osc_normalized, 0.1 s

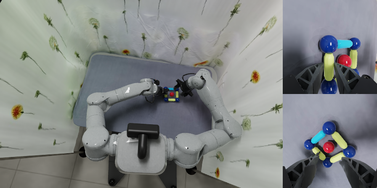R 392 -233 89, -3 34 -94, -64 -73 -24, 45. L 395 -158 23, 13 -60 -79, 2 -80 60, 18. Camera -5 8 1216, 31 1 -95, 7 -100 1

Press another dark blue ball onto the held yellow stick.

[-0.025, -0.015, -0.002, 0.002, -0.002, 0.025, -0.16, 0.000, 0.000, 0.000, 0.000, 0.000, 0.000, 0.91]
